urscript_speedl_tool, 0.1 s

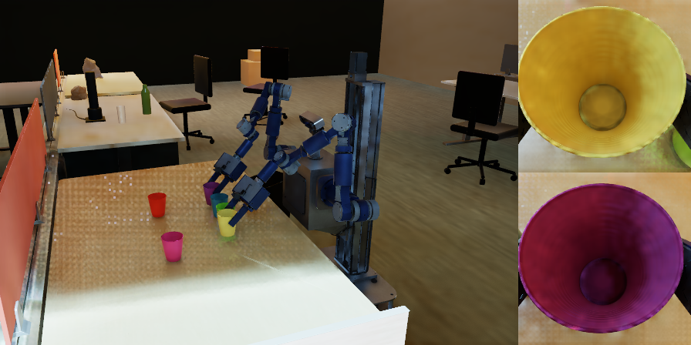R -207 775 1905, -61 70 -38, -53 0 85, 75. L -116 767 1599, -64 70 -32, -45 0 89, 74. Base. Camera 854, 0 34 94, 100 0 0

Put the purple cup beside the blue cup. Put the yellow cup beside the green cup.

speedl(in_tool([-0.009, 0.000, -0.002, 0.00, 0.00, 0.00]), a=5) # right
rq_move(102) # right
speedl(in_tool([-0.030, -0.003, -0.006, 0.00, 0.00, 0.00]), a=5) # left
rq_move(101) # left
set_base([0.000, 0.000, 0.00])
